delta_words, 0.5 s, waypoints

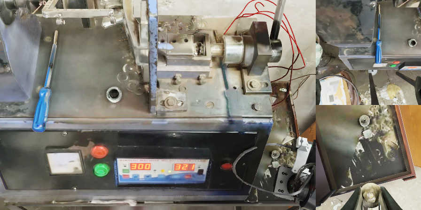R 327 883 228, 10 92 37, 97 -1 -24, 19. L -261 389 272, -1 89 46, 100 0 2, 98. Camera 1019, 2 90 43, 100 -2 0

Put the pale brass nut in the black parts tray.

R right 18 down 97 away 64 tipaway 18 tipright 4 close 19
